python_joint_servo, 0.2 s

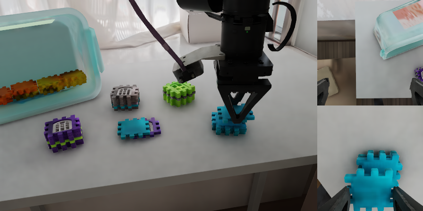R joints 37 100 58 -49 0 -39, 223 -138 45, -2 -2 -100, 97 -23 -1, 44. L joints 14 74 90 -79 5 11, 272 363 313, 47 3 -88, 3 -100 -1, 90. Camera -101 6 251, 86 -6 -51, -9 -99 -4
right.servo_j([0.653, 1.751, 1.008, -0.857, 0.002, -0.685])
right.gripper.move(0.044)
left.servo_j([0.238, 1.291, 1.571, -1.374, 0.085, 0.191])
left.gripper.move(0.090)

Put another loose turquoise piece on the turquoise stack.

right.servo_j([0.634, 1.710, 0.990, -0.795, -0.039, -0.704])
right.gripper.move(0.034)
